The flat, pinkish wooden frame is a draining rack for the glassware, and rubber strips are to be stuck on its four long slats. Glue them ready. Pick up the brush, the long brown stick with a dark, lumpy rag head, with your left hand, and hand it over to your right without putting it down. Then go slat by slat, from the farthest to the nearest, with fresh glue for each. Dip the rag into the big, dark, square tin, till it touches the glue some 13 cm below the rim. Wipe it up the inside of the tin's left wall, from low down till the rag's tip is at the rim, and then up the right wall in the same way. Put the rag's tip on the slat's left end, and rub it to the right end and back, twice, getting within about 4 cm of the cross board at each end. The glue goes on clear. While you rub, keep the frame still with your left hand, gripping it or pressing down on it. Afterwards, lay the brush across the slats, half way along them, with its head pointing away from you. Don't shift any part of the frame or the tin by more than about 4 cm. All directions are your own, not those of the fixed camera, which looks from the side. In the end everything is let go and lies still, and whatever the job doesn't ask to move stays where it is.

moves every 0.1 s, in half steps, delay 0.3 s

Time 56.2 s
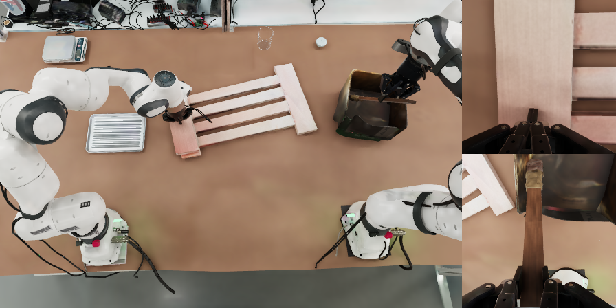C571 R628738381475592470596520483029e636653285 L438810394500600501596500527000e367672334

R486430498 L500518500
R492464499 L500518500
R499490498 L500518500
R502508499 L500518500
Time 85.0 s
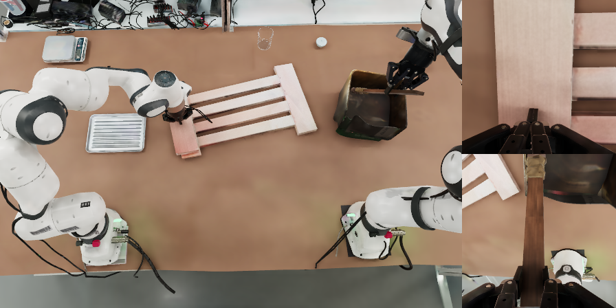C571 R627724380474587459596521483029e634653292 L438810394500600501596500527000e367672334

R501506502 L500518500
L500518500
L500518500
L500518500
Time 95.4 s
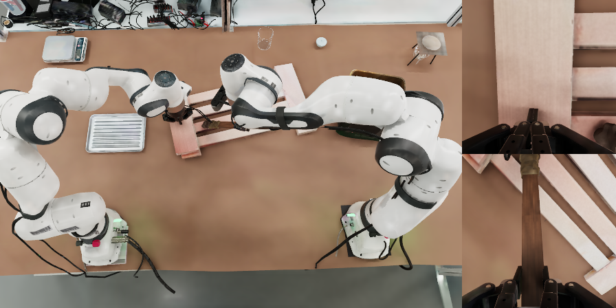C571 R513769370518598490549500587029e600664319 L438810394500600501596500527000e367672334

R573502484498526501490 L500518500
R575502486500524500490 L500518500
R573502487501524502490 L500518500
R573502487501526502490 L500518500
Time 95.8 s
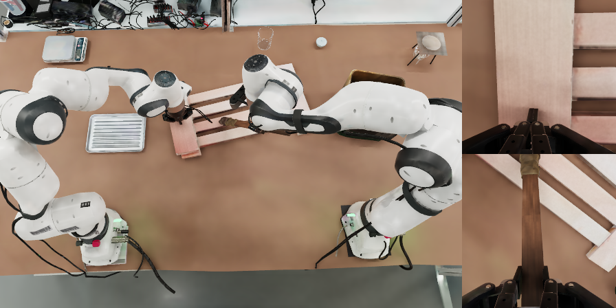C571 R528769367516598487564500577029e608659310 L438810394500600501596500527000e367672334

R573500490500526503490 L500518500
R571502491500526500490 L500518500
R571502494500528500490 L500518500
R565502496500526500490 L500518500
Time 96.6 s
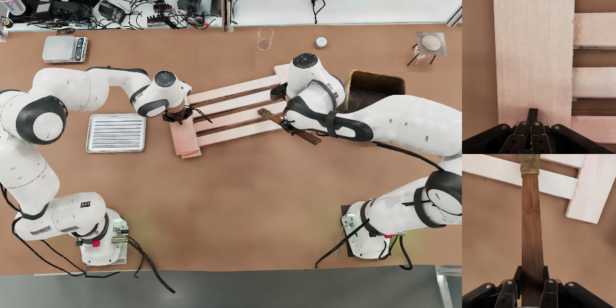C571 R557769365510598482588499547029e622653294 L438810394500600501596500527000e367672334

R548504501500522500490 L500518500
R512504496500504500490 L500518500
R470502487501484502490 L500518500
R429502483500472500490 L500518500
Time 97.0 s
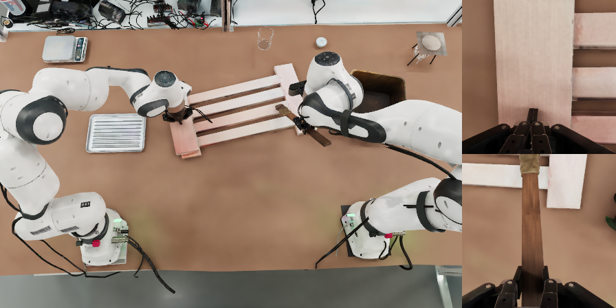C571 R567769366507598481595500532029e625653288 L438810394500600501596500527000e367672334

R430504491500470500490 L500518500
R447502500497476500490 L500518500
R446500498500476500490 L500518500
R439500499500472500490 L500518500
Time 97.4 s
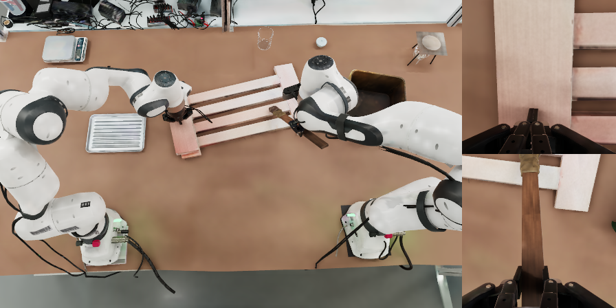C571 R563770364508598482592500539029e625653289 L438810394500600501596500527000e367672334

R438502497500474500490 L500518500
R440502503499476498490 L500518500
R442500509499474498490 L500518500
R434498505499474498490 L500518500
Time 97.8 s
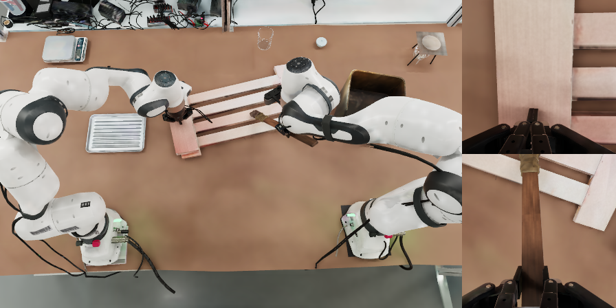C571 R549770363511598484581500558029e619654296 L438810394500600501596500527000e367672334

R432500507499474498490 L500518500
R436500511499474498490 L500518500
R431500512499474498490 L500518500
R431500512499476498490 L500518500
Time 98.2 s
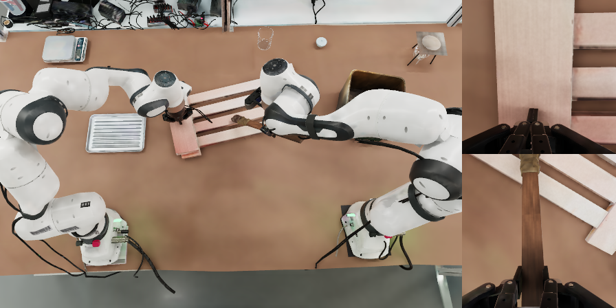C571 R536771364514598487569500572029e613656305 L438810394500600501596500527000e367672334

R433498514500476500490 L500518500
R431498515500476500490 L500518500
R435500514499478498490 L500518500
R437502513499480498490 L500518500
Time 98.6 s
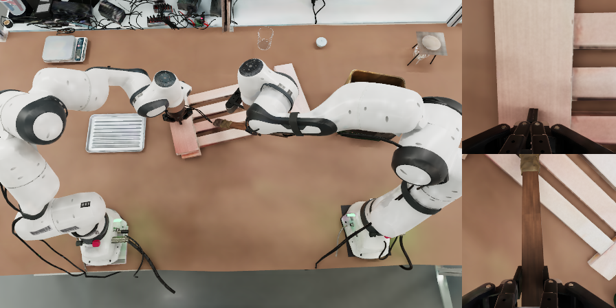C571 R521771367517598489554500584029e605661314 L438810394500600501596500527000e367672334

R482500506499494498490 L500518500
R524498495499506498490 L500518500
R563496484500516500490 L500518500
R571498481500520503490 L500518500
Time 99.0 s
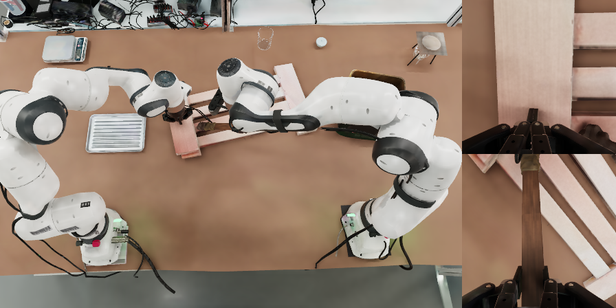C571 R508772370518598492542500591029e598666320 L438810394500600501596500527000e367672334

R568502481500520503490 L500518500
R567502482498522501490 L500518500
R567502482500524500490 L500518500
R568500483500522500490 L500518500
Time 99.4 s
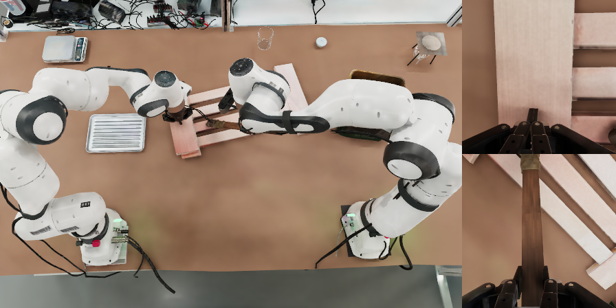C571 R519771368518598490552500585029e603662316 L438810394500600501596500527000e367672334

R568500483501522502490 L500518500
R569502485501526502490 L500518500
R567502486501524502490 L500518500
R566502487498524501490 L500518500
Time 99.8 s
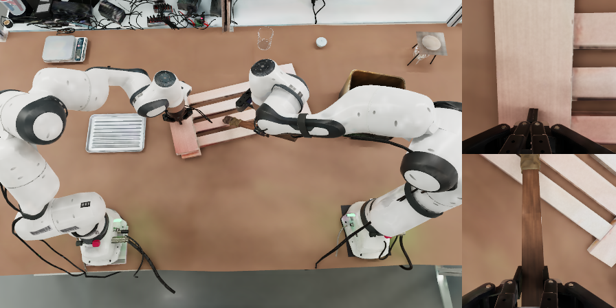C571 R532772365516598487565500576029e610657308 L438810394500600501596500527000e367672334

R567500489498526501490 L500518500
R562502493500524500490 L500518500
R564502494501524502490 L500518500
R564502492501528502490 L500518500
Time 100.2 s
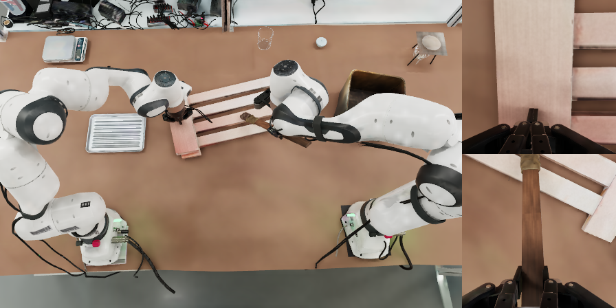C571 R546772363513598484578500562029e617654299 L438810394500600501596500527000e367672334

R558502496501524502490 L500518500
R557500499500524500490 L500518500
R558502501500528500490 L500518500
R555502503498522501490 L500518500
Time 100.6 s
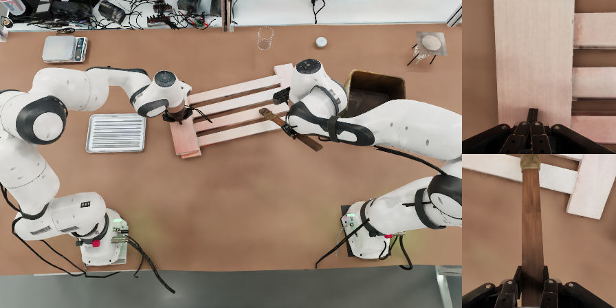C571 R559772362510598482589500546029e622653292 L438810394500600501596500527000e367672334

R538502501501514502490 L500518500
R520504497500512500490 L500518500
R498504494500498500490 L500518500
R470502490500482500490 L500518500
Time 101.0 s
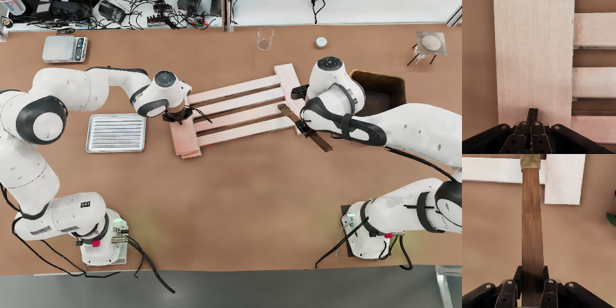C571 R570772363506598481595500531029e626653287 L438810394500600501596500527000e367672334

R435500487500472500490 L500518500
R430504491500470500490 L500518500
R449502499498476501490 L500518500
R450502500500476500490 L500518500
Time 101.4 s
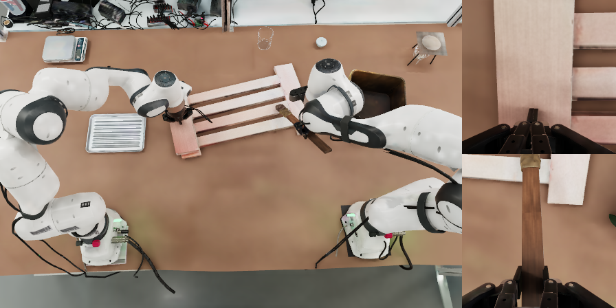C571 R566773362507598482593500536029e625653287 L438810394500600501596500527000e367672334

R443500501500472500490 L500518500
R439500499499476498490 L500518500
R441502505499476498490 L500518500
R443500511499474498490 L500518500
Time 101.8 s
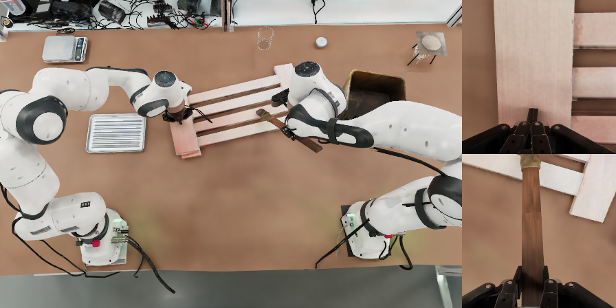C571 R556773361510598483586500552029e622653292 L438810394500600501596500527000e367672334

R436500506499474498490 L500518500
R436500508499476498490 L500518500
R437500513500474500490 L500518500
R433500514500474500490 L500518500
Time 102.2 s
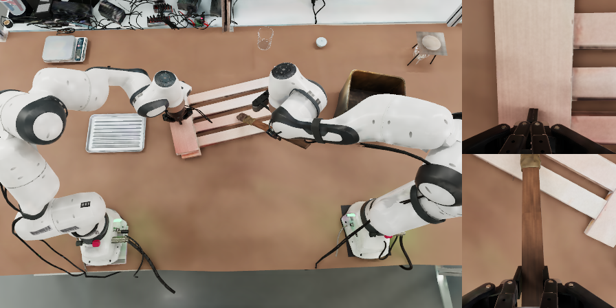C571 R541773362514598486572500569029e615655302 L438810394500600501596500527000e367672334

R431500512499476498490 L500518500
R432498517499476498490 L500518500
R432498519499476498490 L500518500
R435500517499478498490 L500518500
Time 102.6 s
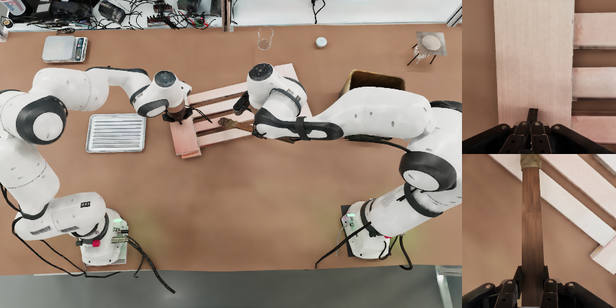C571 R527774365516598489558500581029e608659310 L438810394500600501596500527000e367672334

R444500512499480498490 L500518500
R467500510499488498490 L500518500
R498458504 L500518500
R518418501 L500518500
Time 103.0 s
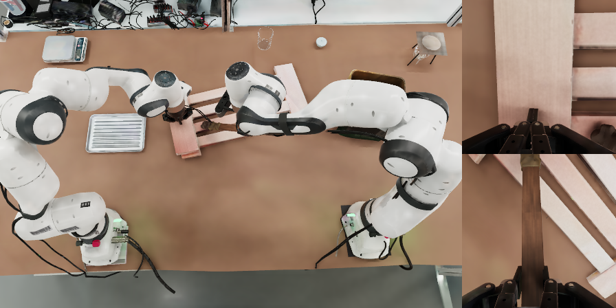C571 R513774368518598491544500590029e600664318 L438810394500600501596500527000e367672334

R518428497 L500518500
R510474493 L500518500
R500518497 L500518500
R498510501 L500518500
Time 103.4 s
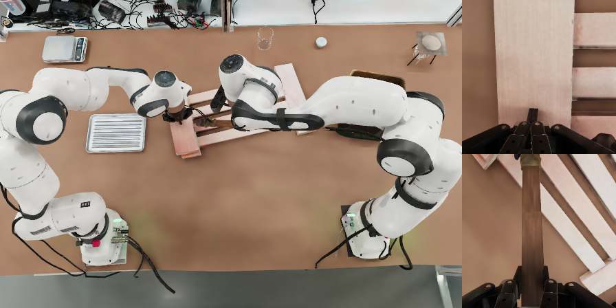C571 R512765370519598492541499591029e599665319 L438810394500600501596500527000e367672334

R500494500 L500518500
R502496496 L500518500
R503504498 L500518500
L500518500
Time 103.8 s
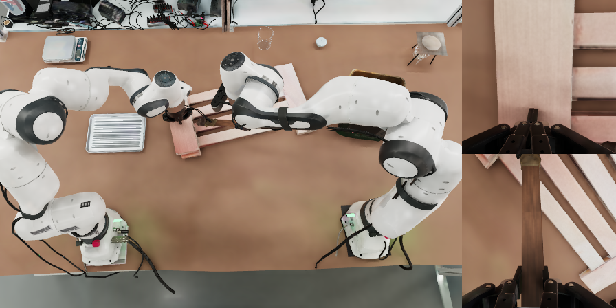C571 R512764369519598492541500591029e600664318 L438810394500600501596500527000e367672334

L500518500
L500518500
L500518500
L500518500
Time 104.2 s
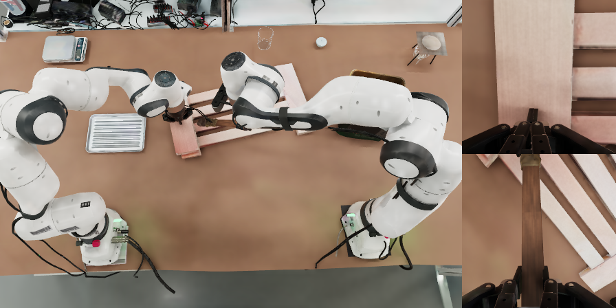C571 R513764369519598492541500591029e601664318 L438810394500600501596500527000e367672334

L500518500
R521486494499508498490 L500518500
R542474488498516497490 L500518500
R574452481495526494490 L500518500
R587442476492532493490 L500518500
R594438478491536492490 L500518500
R592440482490536493490 L500518500
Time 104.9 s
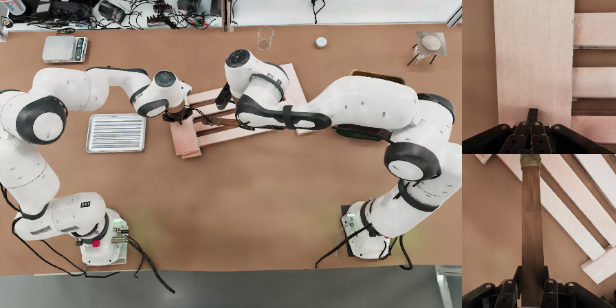C571 R518761368519597488548501588029e603662315 L438810394500600501596500527000e367672334

R592440488490536493490 L500518500
R590440492488536494490 L500518500
R590438499489536496490 L500518500
R590440502489538496490 L500518500
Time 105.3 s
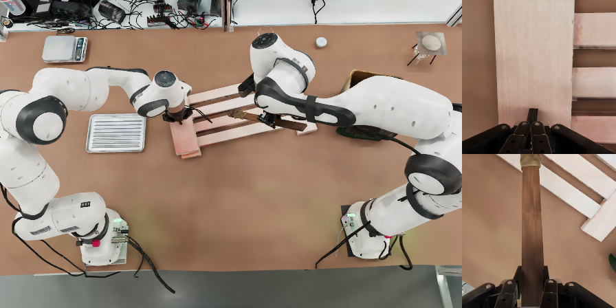C571 R536748364520595477569503572029e613656306 L438810394500600501596500527000e367672334

R590440509489538496490 L500518500
R588440511488536497490 L500518500
R586442517486536498490 L500518500
R587442522486536498490 L500518500
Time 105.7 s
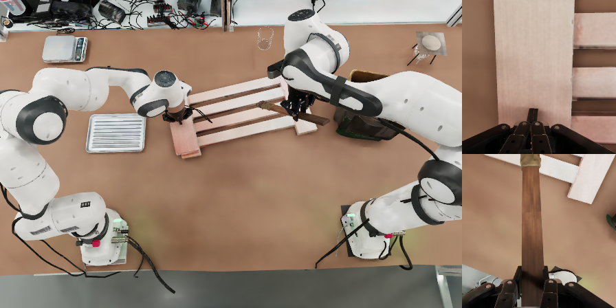C571 R555736365515592465587505550029e619654300 L438810394500600501596500527000e367672334

R575452523490530500490 L500518500
R562458518493522500490 L500518500
R554464514493520500490 L500518500
R558464516492522499490 L500518500
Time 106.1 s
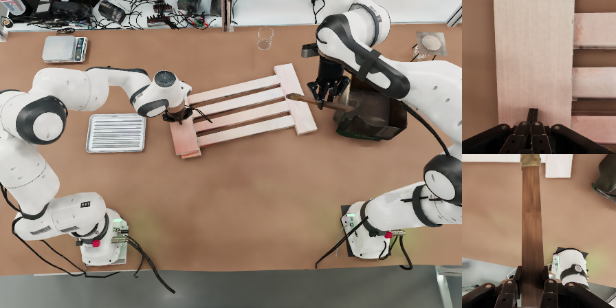C571 R573725369505588454597507525029e624653298 L438810394500600501596500527000e367672334

R563466520493522500490 L500518500
R560468520493518500490 L500518500
R559470518493518500490 L500518500
R562470518491518502490 L500518500
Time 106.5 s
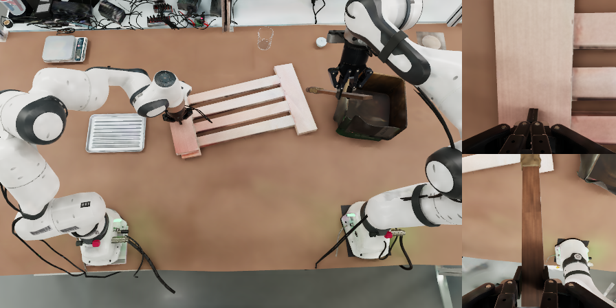C571 R586718373497586449599508509029e626653299 L438810394500600501596500527000e367672334

R562472518492518503490 L500518500
R564472514494514502490 L500518500
R564474512496512501490 L500518500
R567476512494512499490 L500518500
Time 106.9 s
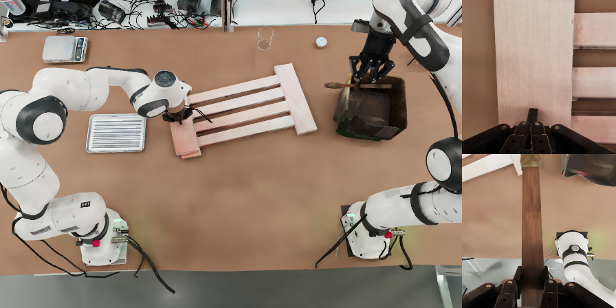C571 R597713377490584447600509496029e628654302 L438810394500600501596500527000e367672334

R570484507496510501490 L500518500
R573490497 L500518500
R571492491499502498490 L500518500
R569506488 L500518500
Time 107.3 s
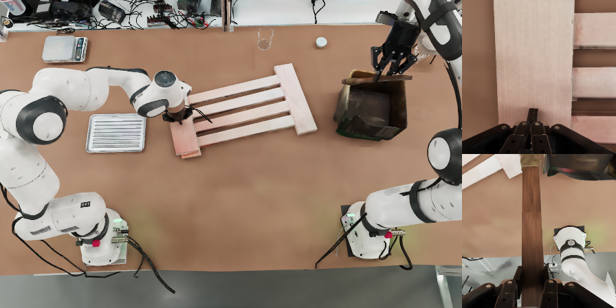C571 R612707380483582445598511484029e630654304 L438810394500600501596500527000e367672334

R567520486 L500518500
R563530484 L500518500
R542546488 L500518500
R521560491 L500518500
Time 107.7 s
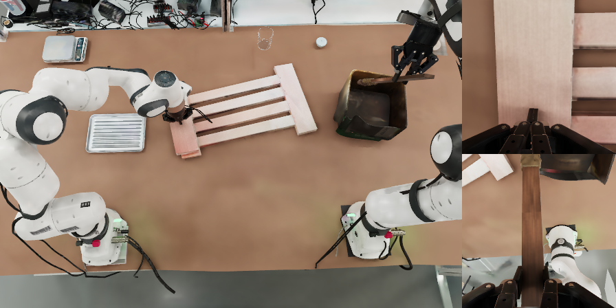C571 R626708379482581445598510483029e632654305 L438810394500600501596500527000e367672334

R511572492500500497490 L500518500
R511572492 L500518500
R510568493500500497490 L500518500
R508570494 L500518500
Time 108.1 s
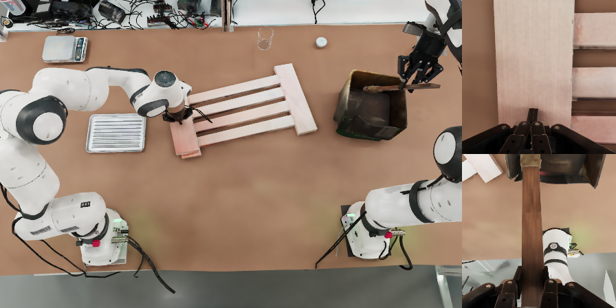C571 R634718378482581445598510482029e633654303 L438810394500600501596500527000e367672334

R506574495 L500518500
R505572496500500497490 L500518500
R508572497 L500518500
R506568498 L500518500
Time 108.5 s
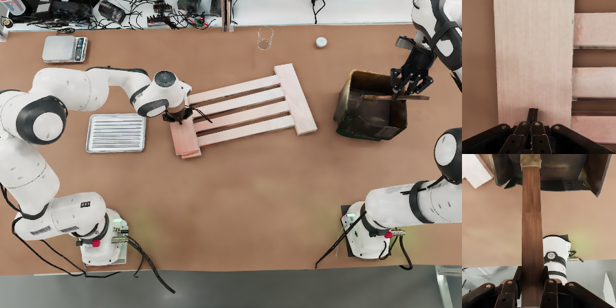C571 R635733377483581444598509482029e633654302 L438810394500600501596500527000e367672334

R506566498499500498490 L500518500
R504546499 L500518500
R504526499 L500518500
R494498502501500504490 L500518500
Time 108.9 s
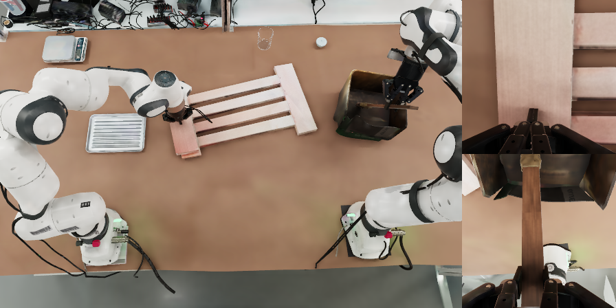C571 R636746376483582445598508482029e633654303 L438810394500600501596500527000e367672334

R485486504502500509490 L500518500
R469478509502500516490 L500518500
R461476512503500520490 L500518500
R468488507501500514490 L500518500
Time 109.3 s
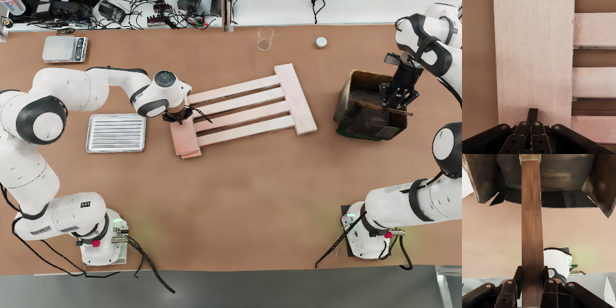C571 R635752377482581445598510482029e633654305 L438810394500600501596500527000e367672334

R482500503500500507490 L500518500
R490476500 L500518500
R491446502 L500518500
R490412500 L500518500
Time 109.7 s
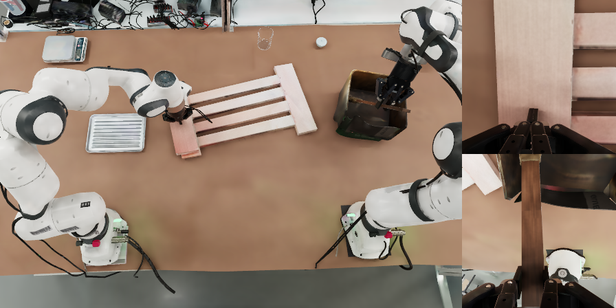C571 R629749379473580446596520482029e633654305 L438810394500600501596500527000e367672334

R489402498 L500518500
R490404497 L500518500
R492406499 L500518500
R490418500 L500518500
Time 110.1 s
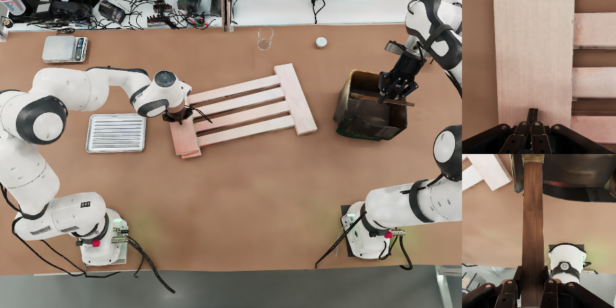C571 R627737379473580447596521483029e633654303 L438810394500600501596500527000e367672334

R486428501 L500518500
R492462499 L500518500
R497488500 L500518500
R502504499 L500518500
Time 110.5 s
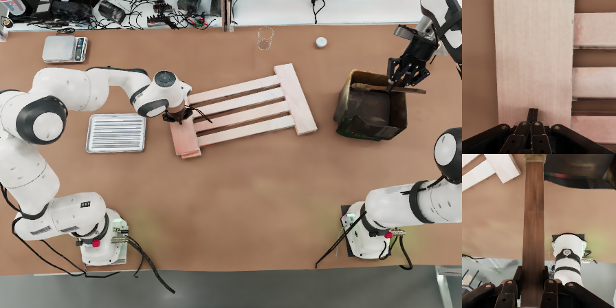C571 R626720379473580447596521483029e633654302 L438810394500600501596500527000e367672334

L500518500
L500518500
L500518500
L500518500
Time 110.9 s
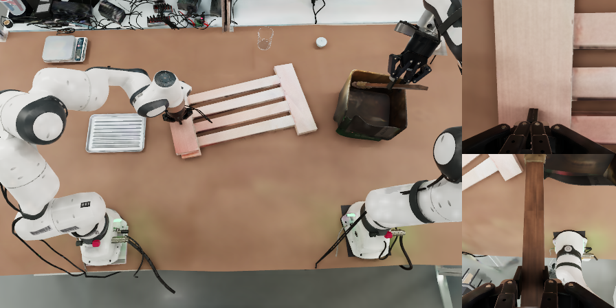C571 R625717379473580446596521483029e633654303 L438810394500600501596500527000e367672334

L500518500
L500518500
L500518500
L500518500
L500518500
L500518500
R516516498496500491490 L500518500
R532532493492500483490 L500518500
R540552492491498479490 L500518500
R538560497495498476490 L500518500
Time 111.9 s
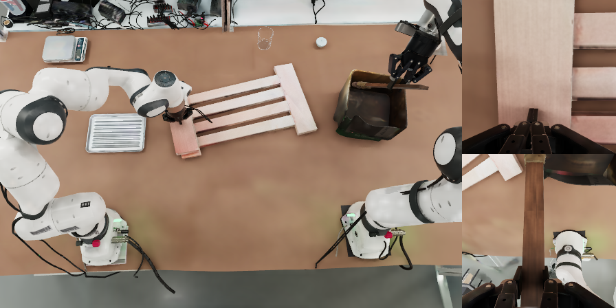C571 R625717379473580446596520482029e633654303 L438810394500600501596500527000e367672334

R539562495495498476490 L500518500
R536562495496498478490 L500518500
R538564497497500480490 L500518500
R535566496497500480490 L500518500
